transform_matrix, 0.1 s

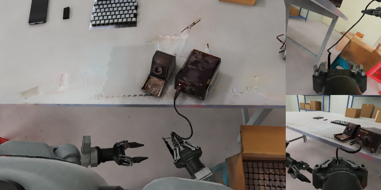R 283 -210 25, 80 46 -38, 52 -85 8, 5. L 271 -96 -157, 20 -93 -31, -84 -33 43, 68. Camera 8 -219 856, 45 13 -88, 6 -99 -11
right matrix: 0.286 0.523 0.803 0.283 0.263 -0.849 0.459 -0.210 0.922 0.080 -0.380 0.025; gripper: 0.005
left matrix: 0.503 -0.841 0.201 0.271 -0.172 -0.325 -0.930 -0.096 0.847 0.433 -0.308 -0.157; gripper: 0.068

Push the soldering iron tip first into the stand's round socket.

right matrix: 0.285 0.523 0.804 0.282 0.255 -0.849 0.462 -0.207 0.924 0.073 -0.375 0.085; gripper: 0.000
left matrix: 0.503 -0.840 0.201 0.271 -0.171 -0.325 -0.930 -0.096 0.847 0.434 -0.308 -0.157; gripper: 0.067
